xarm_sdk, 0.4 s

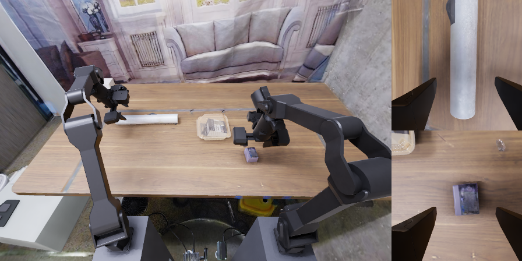R 298 -198 88, 24 3 -97, -1 -100 -3, 69. L 500 355 88, 29 -29 -91, -96 -5 -29, 68. Camera -146 5 631, 69 3 -72, 1 -100 -2
right.set_servo_cartesian([298.1, -197.8, 87.9, -178.0, -13.7, -0.8])
right.set_gripper_position(684)
left.set_servo_cartesian([500.2, 354.8, 88.0, -162.4, -17.0, -92.2])
left.set_gripper_position(673)

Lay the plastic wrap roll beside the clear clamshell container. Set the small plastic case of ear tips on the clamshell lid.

right.set_servo_cartesian([293.1, -199.8, 87.0, -180.6, -14.7, 3.8])
right.set_gripper_position(696)
left.set_servo_cartesian([503.0, 362.6, 87.8, -161.7, -16.3, -92.7])
left.set_gripper_position(689)
